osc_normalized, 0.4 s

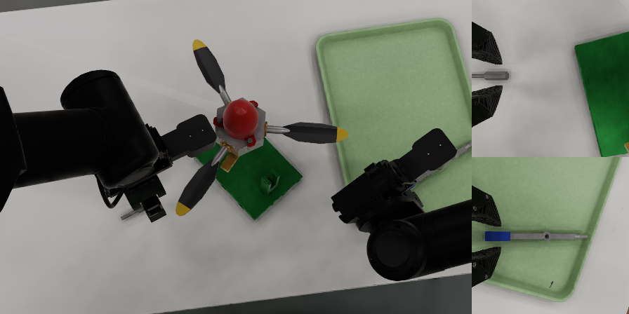R 380 -259 31, 20 -47 -86, -89 -45 3, 29. L 403 178 34, 0 1 -100, -92 -39 0, 30. Camera 151 55 1082, 28 -3 -96, -10 -99 0

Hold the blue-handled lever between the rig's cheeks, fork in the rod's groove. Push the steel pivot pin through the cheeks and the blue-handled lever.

[0.022, -0.032, -0.056, -0.002, -0.007, 0.006, 0.39, 0.002, -0.002, -0.078, 0.002, 0.002, 0.004, 0.38]
